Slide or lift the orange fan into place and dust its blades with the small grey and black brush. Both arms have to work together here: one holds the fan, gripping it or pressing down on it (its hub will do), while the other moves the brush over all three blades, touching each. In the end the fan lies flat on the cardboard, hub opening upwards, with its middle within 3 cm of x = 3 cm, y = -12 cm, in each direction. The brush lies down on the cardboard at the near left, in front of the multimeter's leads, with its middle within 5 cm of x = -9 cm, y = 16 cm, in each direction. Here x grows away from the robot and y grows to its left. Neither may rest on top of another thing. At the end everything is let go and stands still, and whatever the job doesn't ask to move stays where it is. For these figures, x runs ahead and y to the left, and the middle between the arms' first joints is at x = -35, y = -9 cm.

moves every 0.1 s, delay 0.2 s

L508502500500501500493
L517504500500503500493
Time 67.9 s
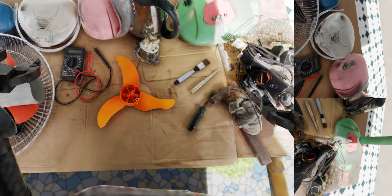C573 R589661301483558579597497523094e585648179 L419666329520561577596502473095e433658214

L529506499500506500488
L534508499500506500490e498500491
L535508499500506499494e495500492
L535508498500507500491
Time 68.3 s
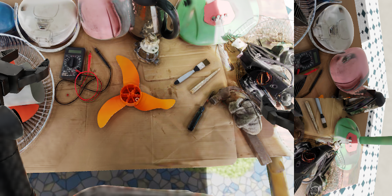C573 R589661301483558579597497523094e585648179 L427667329524560576595502469086e434658213

L536508498500507500493
L538509498500507499495
L525506499500504500500e494499498
L526507499499505500493e491499499
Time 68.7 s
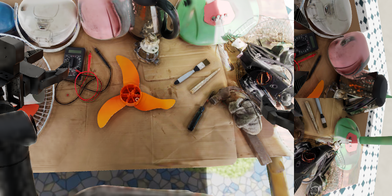C573 R589661301483558579597497523094e585648179 L441670329531560574592502460077e434658210

L531507498499506500493
L538508499500507499494
L526505500500505499500
L526506500500505500492e492499502
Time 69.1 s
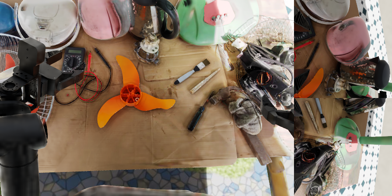C573 R589661301483558579597497523094e585648179 L453673329536560571589501454070e434658210

L532506500500506500493e491499503
L536508499500507500495
L525505500500504500500
L526505499500505499493
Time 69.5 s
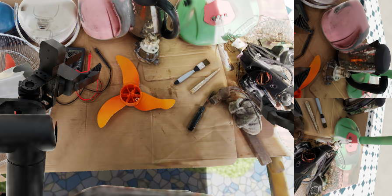C573 R589661301483558579597497523094e585648179 L464676329542560568585501447064e433658210

L532506500500506499493e496499507
L538508500500507499494e495499510
L524505500500504501500
L525505499500504500492
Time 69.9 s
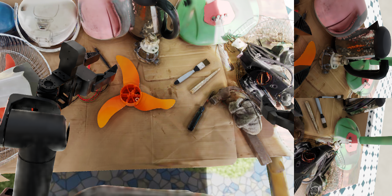C573 R589661301483558579597497523094e585648179 L477678329547560565581500441058e434658212

L532507500500506500493
L537508500500507500495e499499513
L525504500500505500500e494498511
L524504500500505500493
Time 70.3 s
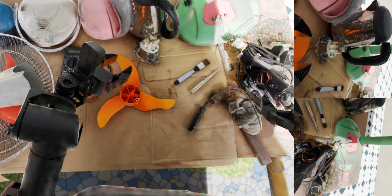C573 R589661301483558579597497523094e585648179 L488681329552560561576500435051e434658215

L531506500500506500493
L538508499500507499494
L525505501501504500500
L525506500500504500500e498497513
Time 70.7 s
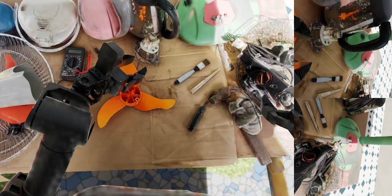C573 R589661301483558579597497523094e585648179 L500683329557560557571500429045e435658220

L531508500500505500500e498497517
L535509500501506500500
L524506500500504500500
L523509499500503500500
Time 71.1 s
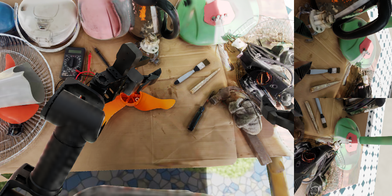C573 R589661301483558579597497523094e585648179 L511686329560559554566500425043e436657224

L528514501500503500500e505497513
L534518498500504500500e506496516
L521510500500503501500
L519510499500503500500
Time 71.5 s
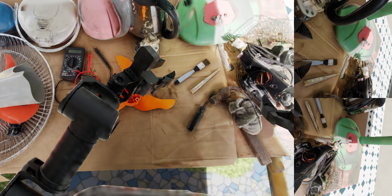C573 R589661301483558579597497523094e585648179 L522691329563559551563500422043e439657228

L520511501
L519513499
L516509500500502500500e499495514
L513507500e495494516
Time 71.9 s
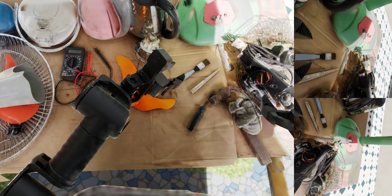C573 R589661301483558579597497523094e585648179 L530696329564559549560500420043e442656231

L507505502
L508504500
L508503500
L507503500e496496511
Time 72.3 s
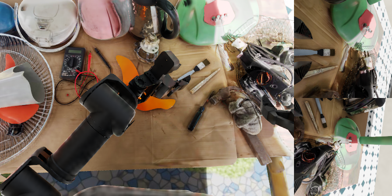C573 R589661301483558579597497523094e585648179 L535699329565559548559500419043e442654235

L506503500500501500500e494495513
L504503502
L505502501
L505502500
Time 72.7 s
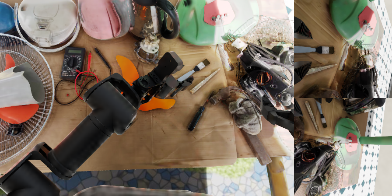C573 R589661301483558579597497523094e585648179 L537700329566559548559500419043e441653238

L503501500e496497507
Le495497507
hold
hold
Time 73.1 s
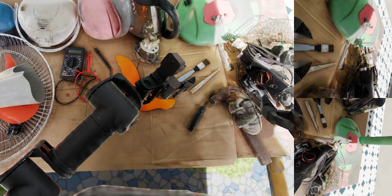C573 R589661301483558579597497523094e585648179 L539701329566559547559500419043e441653239

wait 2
L501501502
L502503503
L502505502
L502504501e496495509
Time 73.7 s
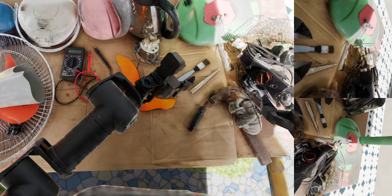C573 R589661301483558579597497523094e585648179 L539701329566559547559500419043e441652240

L501503502e495494511
L500504504
L501505503
L502504501
